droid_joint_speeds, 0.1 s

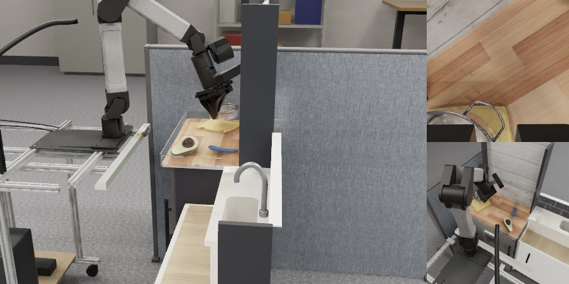R joints 22 88 54 -35 12 54, 288 117 51, 40 -6 -92, -52 -84 -17, 5. Camera 474 -1363 513, -12 93 -35, 99 13 0

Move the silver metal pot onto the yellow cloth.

[0.00, 0.03, -0.08, 0.11, 0.00, 0.00, 1.00]
